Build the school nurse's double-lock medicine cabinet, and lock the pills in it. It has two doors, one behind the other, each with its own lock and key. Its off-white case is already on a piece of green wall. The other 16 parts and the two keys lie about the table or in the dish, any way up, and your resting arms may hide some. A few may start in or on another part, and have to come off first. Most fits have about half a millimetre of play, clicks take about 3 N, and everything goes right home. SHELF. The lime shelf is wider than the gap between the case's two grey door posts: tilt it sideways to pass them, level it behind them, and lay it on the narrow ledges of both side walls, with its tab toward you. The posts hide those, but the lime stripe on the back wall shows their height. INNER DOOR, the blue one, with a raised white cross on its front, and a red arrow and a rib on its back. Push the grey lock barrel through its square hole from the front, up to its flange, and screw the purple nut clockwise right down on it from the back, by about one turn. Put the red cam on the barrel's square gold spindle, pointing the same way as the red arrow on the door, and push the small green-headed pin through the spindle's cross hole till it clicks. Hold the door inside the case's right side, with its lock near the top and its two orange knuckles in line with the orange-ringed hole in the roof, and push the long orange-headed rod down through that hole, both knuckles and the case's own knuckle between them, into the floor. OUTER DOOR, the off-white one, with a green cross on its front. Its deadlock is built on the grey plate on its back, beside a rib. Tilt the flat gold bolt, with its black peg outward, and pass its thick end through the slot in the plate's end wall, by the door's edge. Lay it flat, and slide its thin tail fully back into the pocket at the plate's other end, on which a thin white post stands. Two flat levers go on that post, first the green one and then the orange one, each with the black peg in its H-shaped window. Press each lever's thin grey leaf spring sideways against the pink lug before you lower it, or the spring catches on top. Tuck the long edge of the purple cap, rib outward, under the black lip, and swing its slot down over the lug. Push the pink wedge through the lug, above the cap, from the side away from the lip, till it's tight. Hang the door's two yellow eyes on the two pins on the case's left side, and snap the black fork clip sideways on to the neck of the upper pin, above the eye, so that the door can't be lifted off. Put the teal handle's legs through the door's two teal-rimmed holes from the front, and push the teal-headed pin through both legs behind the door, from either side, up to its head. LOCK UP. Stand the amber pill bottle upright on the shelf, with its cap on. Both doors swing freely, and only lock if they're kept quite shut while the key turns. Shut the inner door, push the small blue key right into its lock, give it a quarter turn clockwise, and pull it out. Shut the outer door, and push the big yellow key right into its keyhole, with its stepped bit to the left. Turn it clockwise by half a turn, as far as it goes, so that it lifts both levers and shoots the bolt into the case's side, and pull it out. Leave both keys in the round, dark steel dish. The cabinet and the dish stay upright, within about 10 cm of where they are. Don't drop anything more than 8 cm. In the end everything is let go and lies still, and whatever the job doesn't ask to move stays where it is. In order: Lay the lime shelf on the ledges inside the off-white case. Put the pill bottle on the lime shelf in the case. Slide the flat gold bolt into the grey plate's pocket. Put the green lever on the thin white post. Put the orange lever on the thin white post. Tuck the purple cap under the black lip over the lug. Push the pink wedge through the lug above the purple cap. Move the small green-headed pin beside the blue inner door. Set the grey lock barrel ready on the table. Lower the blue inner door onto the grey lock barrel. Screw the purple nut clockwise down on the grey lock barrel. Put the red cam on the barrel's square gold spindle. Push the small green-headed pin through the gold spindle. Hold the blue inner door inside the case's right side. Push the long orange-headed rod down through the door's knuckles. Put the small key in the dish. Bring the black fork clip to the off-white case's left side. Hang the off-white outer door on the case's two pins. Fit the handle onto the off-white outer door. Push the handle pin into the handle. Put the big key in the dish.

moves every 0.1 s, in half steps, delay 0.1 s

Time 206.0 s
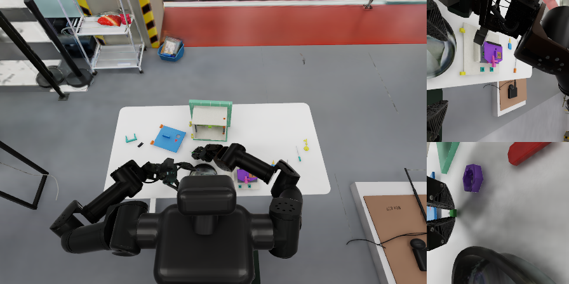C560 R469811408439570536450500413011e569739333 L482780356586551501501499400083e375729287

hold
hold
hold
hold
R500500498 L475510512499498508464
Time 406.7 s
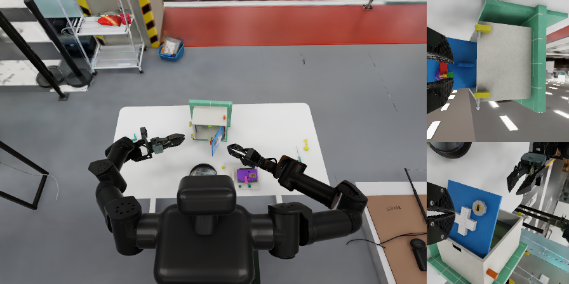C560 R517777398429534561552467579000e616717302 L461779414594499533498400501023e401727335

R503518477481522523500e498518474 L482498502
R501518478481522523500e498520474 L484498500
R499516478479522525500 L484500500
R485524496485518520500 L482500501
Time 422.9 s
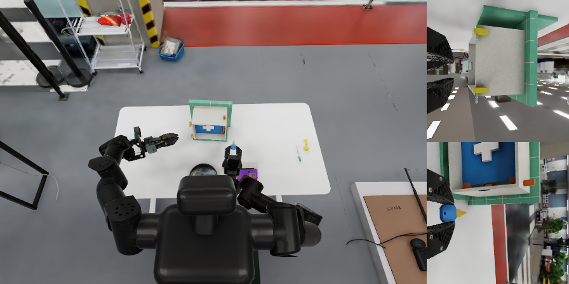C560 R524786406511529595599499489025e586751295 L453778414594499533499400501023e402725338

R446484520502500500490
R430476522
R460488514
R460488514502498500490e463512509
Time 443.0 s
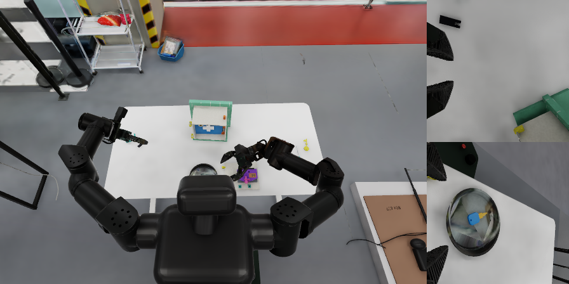C560 R508796371423562481476500597088e605717324 L404794414554583514578457455031e384702334

R555510502501518490500 L456514500510514531500
R532506500501510496500 L478506501506508517500
R526506498501508496500 L475506497504508518500
R530506500501510494500 L468508500507510521500
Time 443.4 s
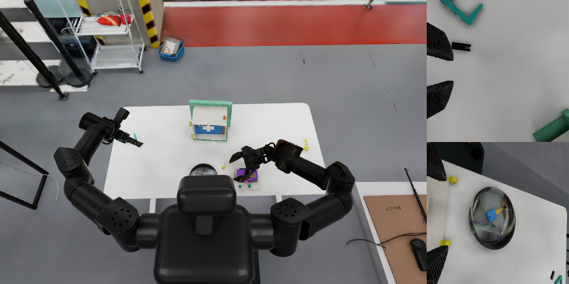C560 R517798372425566490486500599088e610713318 L396797414538591515581475447031e381702331

R536508501501510494500 L472508500507508519500
R518506499 L484506498504504512500
R516506498500504498500 L490504499503504510500
R518504499499506496500 L482504501504504512500
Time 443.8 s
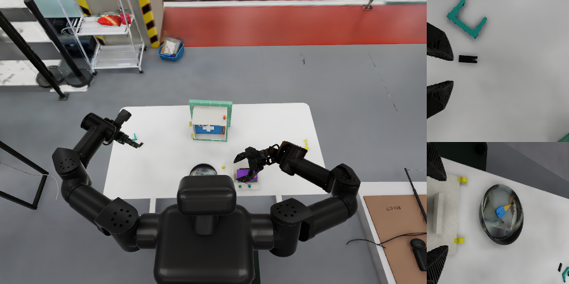C560 R523798373427568494492499600088e613711315 L391798414528594517580487442031e379701329

R518504499499506496500 L484504498501504510500
R514502498500504498500 L486504500503504510500
R514504500500504498500 L486504500503504510500
R516506500500506498500 L486504500501504510500
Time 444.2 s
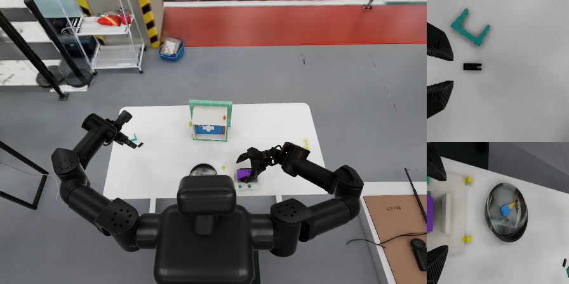C560 R526799373428569497495499600088e614710313 L388799414522596519580494440031e379701328

R514506500500506498500 L488504500503504510500
R510504499 L494502501503504504500
hold
hold
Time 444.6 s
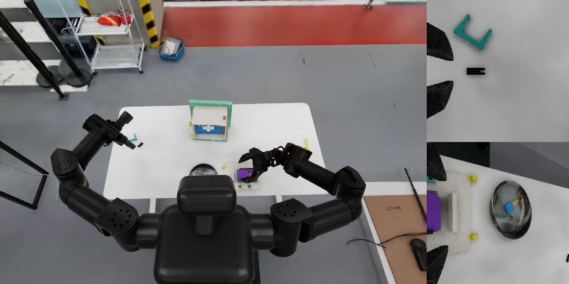C560 R528799373429570499498499600088e615709312 L386800414518596520578498438031e378701327

hold
hold
L509520509
L516536516500498502500
L518538516
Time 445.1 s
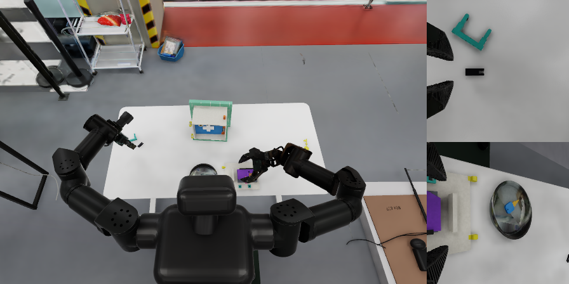C560 R528799373429570499498499600088e615709312 L387802415518596520578499438031e379702329

L514528514
L508518511
L507516509
L505514509
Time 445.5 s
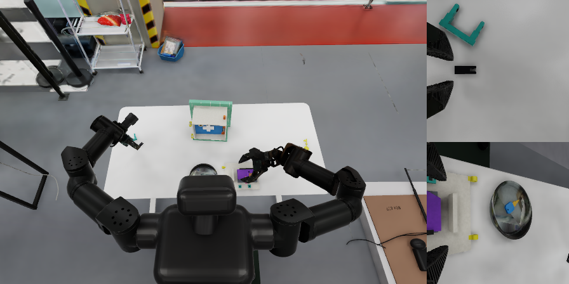C560 R528799373429570499498499600088e615709312 L389808417517597520579499438031e383705332

L505514509
L505512507
L505512507
L505510507
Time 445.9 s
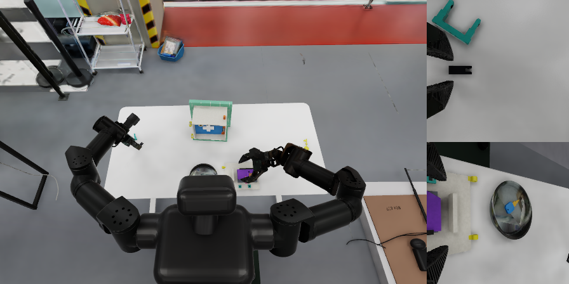C560 R528799373429570499498499600088e615709312 L390811419517597520579499438031e385707334

L503508506
L501504504
hold
hold
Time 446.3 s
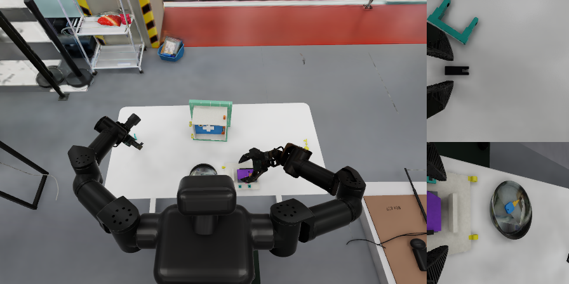C560 R528799373429570499498499600088e615709312 L391812419517597520579499438031e387708335

hold
L502498502500500500469
L502498502500500500469
L500500500500500500478
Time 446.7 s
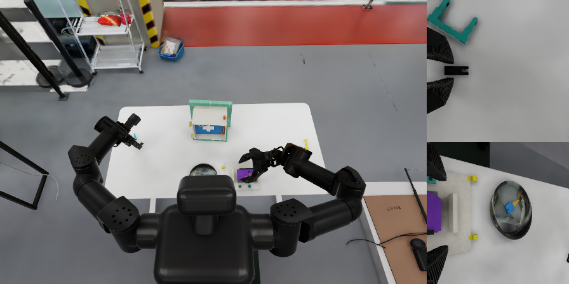C560 R528799373429570499498499600088e615709312 L391812420517597520579499438018e387708335

L500500500500500500488
L500500500500500500488
L500500500500500500488
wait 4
R488520500
R480536499
R477538495
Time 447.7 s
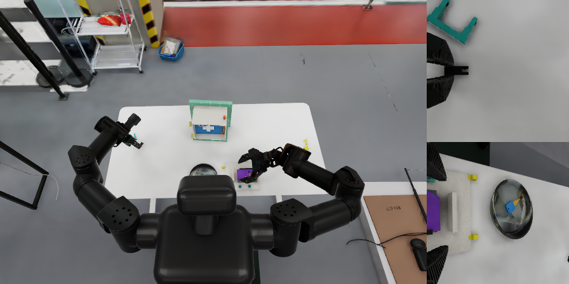C560 R527802373429570499498499600088e614710313 L391812420517597520579499438013e387708335

R486530498
R490520499
R492518501
R490516503
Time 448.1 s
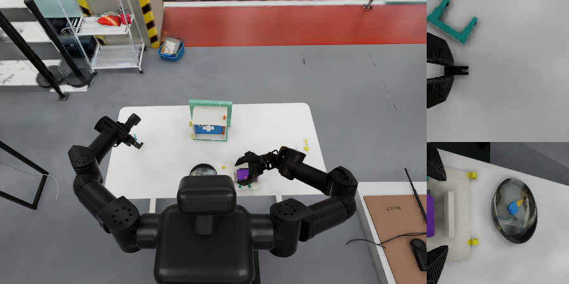C560 R524807372429570499498499600088e612714315 L391812420517597520579499438013e387708335

R492514501
R492514501
R492514501
R492514501
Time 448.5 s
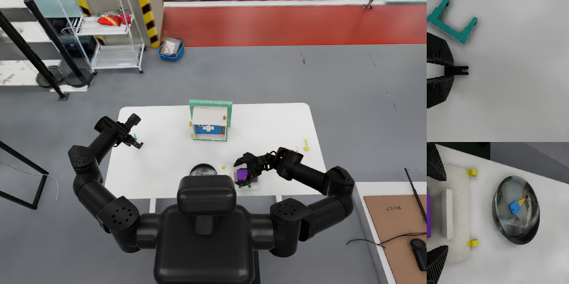C560 R522810372429570499498499600088e610716316 L391812420517597520579499438013e387708335

R496510503
R498504502
hold
hold
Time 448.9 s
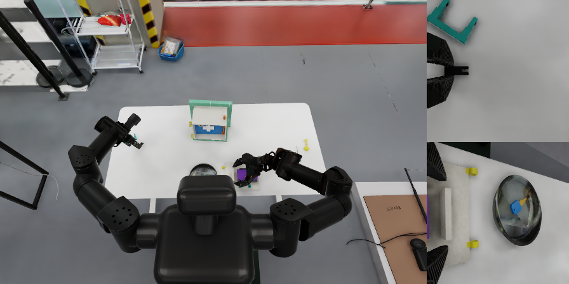C560 R521812372429570499498499600088e610717316 L391812420517597520579499438013e387708335

hold
R498500502500500498460
R500500502500500498460
R498498500502500500460
R498500498500500500460
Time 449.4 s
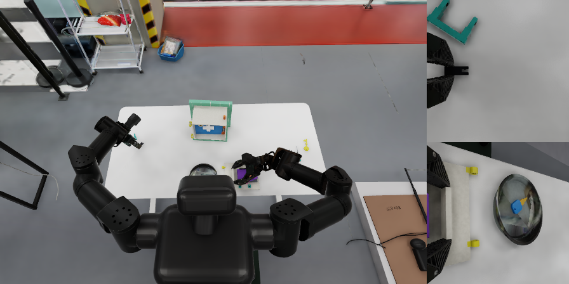C560 R521812373429571499498499600070e610717317 L391812420517597520579499438013e387708335

R500500498500500500460
R500500498500500500460
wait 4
R500470500 L500472500
R500440500 L500444500
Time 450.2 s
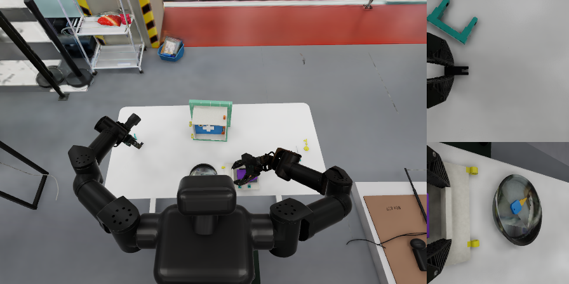C560 R521811372429571499498500600070e610716316 L391811419517597520579499438013e386707335

R497412506 L509430507500506500490
R497402506 L521434507500512498490
R489408510499504506490 L529454506500516500490
R482418513495508511490 L525470505500516500490
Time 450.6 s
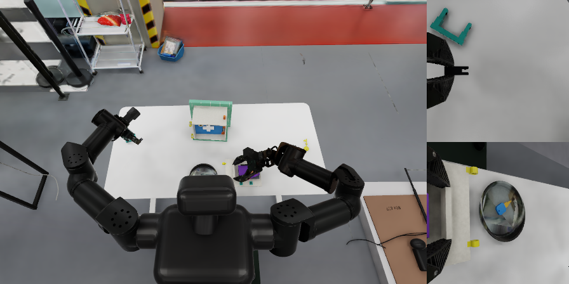C560 R521795372429570499500500600070e614709314 L394799420518597518575498434013e384701334

R489454508495504507490 L518488501500510500490
R482476517491512511490 L517486506502512500490
R469484523485522520490 L525480505500516500490
R463486527481524525490 L529474506500518500490
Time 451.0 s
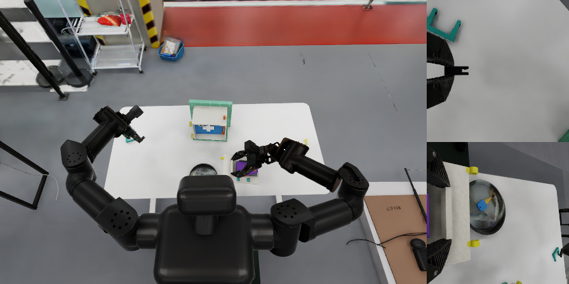C560 R517786375423564501507507599070e615707313 L398795421520597517569498427013e384699334

R466484529481524525490 L531474506500518500490
R466484529481524523490 L531476506500518500490
R465484527481524523490e488532500 L531476506502518500490
R463482527483524525490e487534496 L531476506502518500490
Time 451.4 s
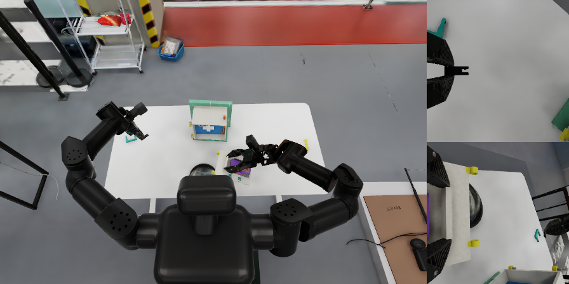C560 R510783380414550507522524595070e613712315 L404790422522597514559498419013e385697336

R466484529481526525490 L529476504500518500490
R466482529481524525490 L529476506500518502490
R463482527481524525490 L531476506500518502490
R463484527481524525490 L531476506500518500490
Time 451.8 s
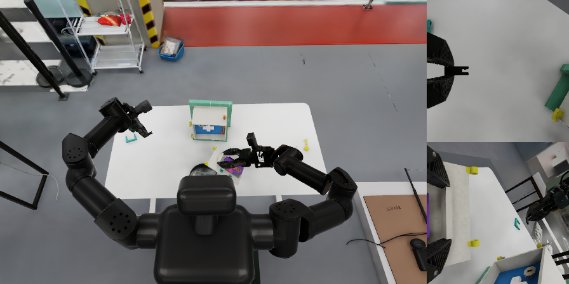C560 R502780385408536518533542585070e610718314 L410785423523597511548499412013e386695337

R463484525481524525490 L529476506500518500490
R465484527481526525490 L527476506500516500490
R465482527481524525490 L527474506500516500490e507500507
R465482527481524525490 L527474506500518500490e509500507
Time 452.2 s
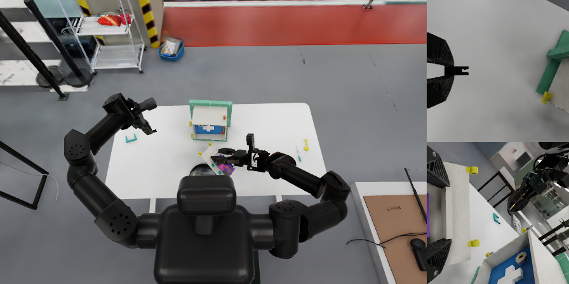C560 R495777390408523530538560571070e607724314 L416780424524597508536499407013e387693339

R464482529483524525490 L533476507502518498490
R463482525481524525490 L529476508502516500490
R463482525481524525490 L527476506500516500490
R463480523481524525490 L529476506500518500490
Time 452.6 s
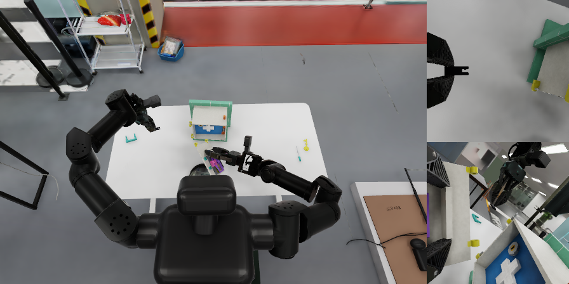C560 R488774396411513545538575554070e602731313 L422775426526596505524499403013e389692341

R461478522481524525490 L527476506500516500490
R463478523484524527490e461550481 L525476507500516500490
R463478523484524527490e455552480 L527476506500518500490
R465480525482524527490 L527476506500518502490
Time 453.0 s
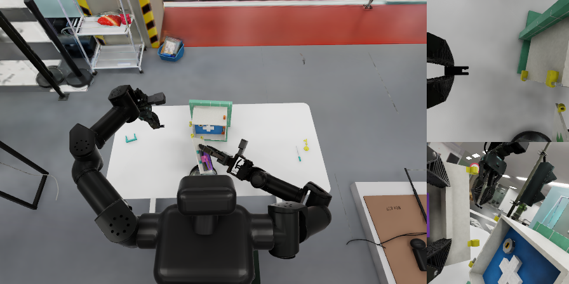C560 R481771401419505559532587537070e595739310 L428770427527596501511498401013e392690343

R463476525482524527490 L527476508502516502490
R463478523481524525490 L527474508502516500490
R463478523481524525490 L525476507500516500490
R463478525482524527490 L527476506500516500490
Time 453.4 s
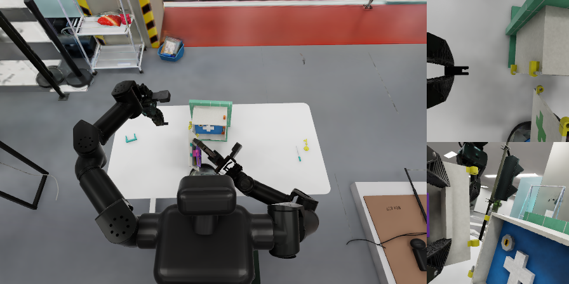C560 R474768406431501572521596518070e584748307 L434765428526597499499499400013e396688346

R463478523482524527490 L527474506500518500490
R467492523483524525490 L525474509500518500490
R469498523483522523490 L527474508502516500490
R482520515489512512490 L521480507502512500490
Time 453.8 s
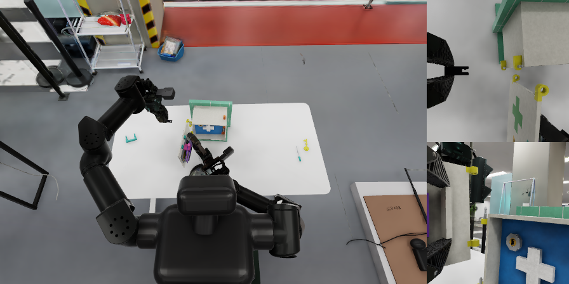C560 R466765411444500583505600503070e570755305 L440760429526596495486498401013e400687348

R495528507499504504490 L513486504500508500490
R505536503 L506492503
R498524500 L506492503500504500490
R496518503500502502490 L506494503
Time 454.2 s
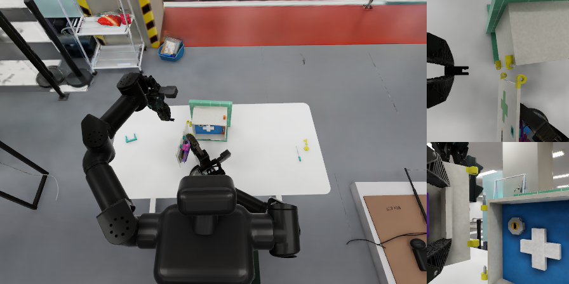C560 R465771412447501585501600500070e565757304 L442758429525596493480498402013e403686350

R496514503 L505494503
R498514500 L502494502500502500490
R498512500 L504494501
R496512501 L504496501502504500490
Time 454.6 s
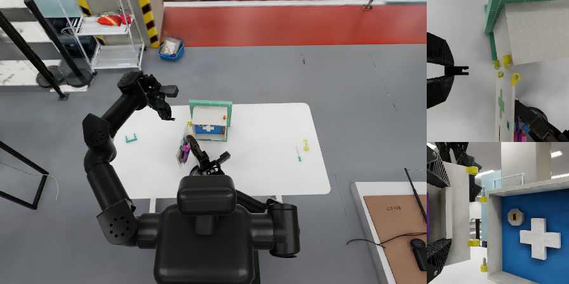C560 R465774412448501585501600500070e563758303 L443757430525596493479498402013e404686350

R496510501 L504496501
R498504500 L502496502
hold
R496496501
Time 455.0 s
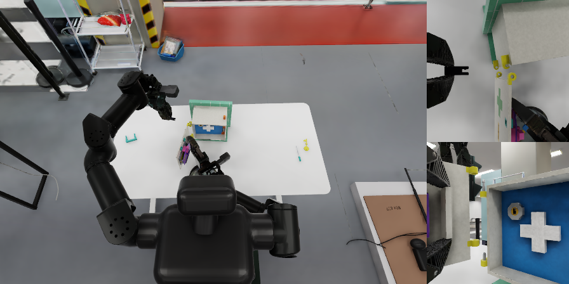C560 R465776412448501585501600500070e562758303 L444757430525596493477499403013e404686351

R496496501
R498496500
hold
hold
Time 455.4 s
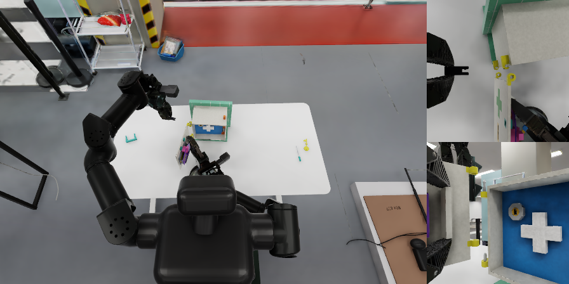C560 R465776412448500585501600500070e562758304 L444756430525597493477499403013e404686351

hold
R501500508
R502502516498500500490
R504502518
R504502516
R504504516
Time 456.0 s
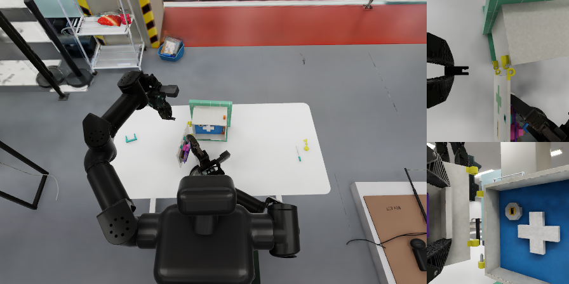C560 R465776415448501585500600499070e562757305 L444756430525597493477499403013e404686351

R504502516
R504500514
R503500508e506494513
Re506496511
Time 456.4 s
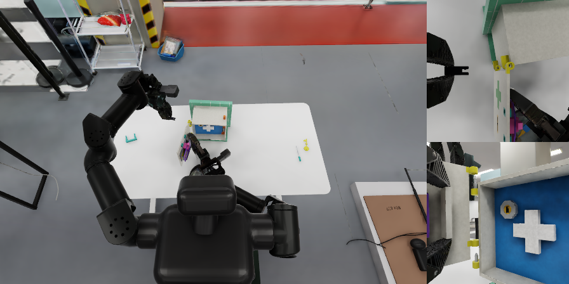C560 R466777417448501585500600499070e562757306 L444756430525597493477499403013e404686351

hold
hold
R502506500
R502512500
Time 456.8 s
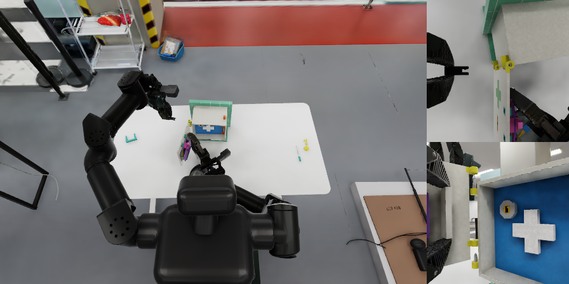C560 R466777417448501585500600499070e562756308 L444756430525597493477499403013e404686351

R500514500
R498512498
R498514498
R500514498
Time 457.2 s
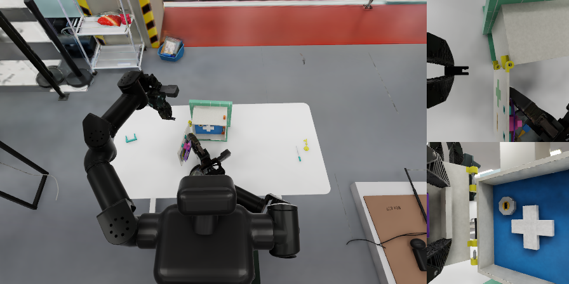C560 R466778417448501585500600500070e562757308 L444756430525597493477499403013e404686351

R500508498
R500508498e503496508
R500508500e503496508
hold
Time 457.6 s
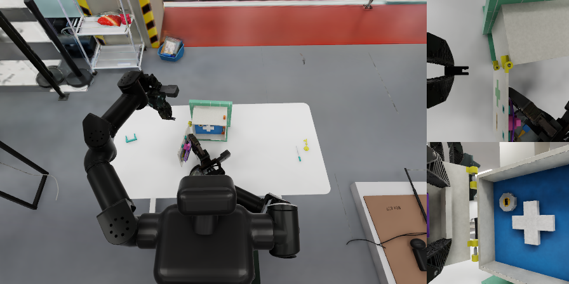C560 R466780417448501585500600499070e562756308 L444756430525597493477499403013e404686351

hold
R500506500
R500512500
R500516500
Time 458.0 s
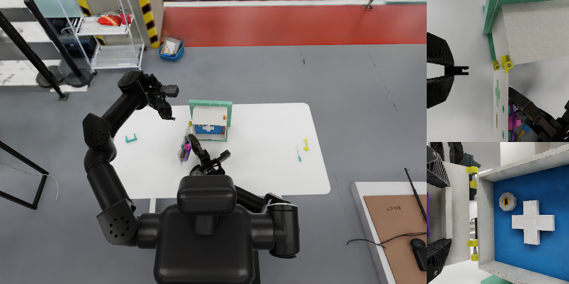C560 R466780417448501585500600500070e562756308 L444756430525597493477499403013e404686351

R500518500
R500520500
R502524500
R504524499
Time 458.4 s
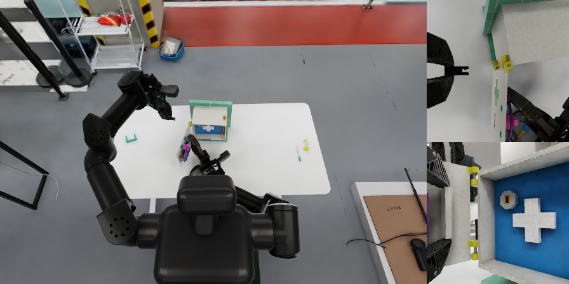C560 R465781417448499585500600501070e561756308 L444756430525597493477499403013e404686351

R506524499
R506524499494502499490
R506524499494502499490
R506524499494500499490e505496507
R508522499e507496507
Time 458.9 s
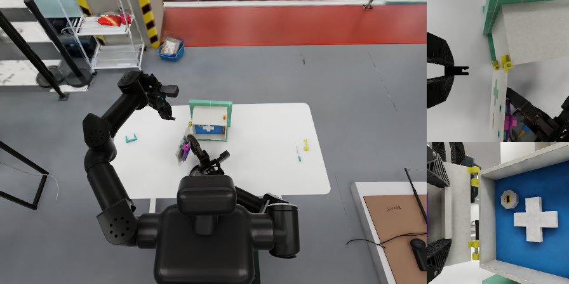C560 R465781417448498585499600501070e560756308 L444756430525597493477499403013e404686351

R508522499
R506516499
R504506499
R502504500
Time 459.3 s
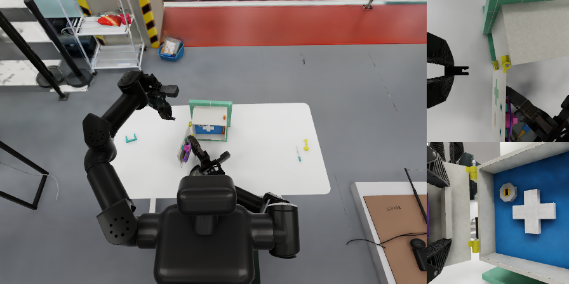C560 R466783417447501585500600499070e561756309 L444756430525597493477499403013e404686351

hold
hold
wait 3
L524508499
L544516496
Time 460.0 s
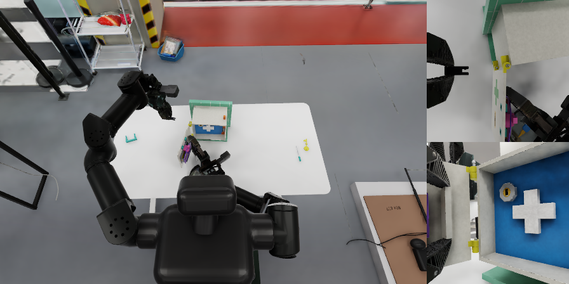C560 R466783417447501585500600499070e561756309 L444756430525597494478499403013e405686351

L550518493
L525512494
L520510497
L522512497
